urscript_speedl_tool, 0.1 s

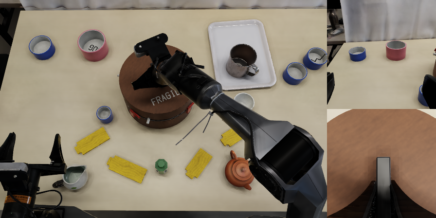R -25 698 385, -20 87 44, 90 -1 43, 14. L -314 654 187, -2 17 99, 100 10 1, 100. Camera 849, -1 93 37, 100 1 0

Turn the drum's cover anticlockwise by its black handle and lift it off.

speedl(in_tool([0.021, 0.029, -0.089, -0.08, -0.02, 0.05]), a=5) # right
rq_move(255) # right
speedl(in_tool([0.000, 0.000, 0.000, 0.00, 0.00, 0.00]), a=5) # left
rq_move(0) # left
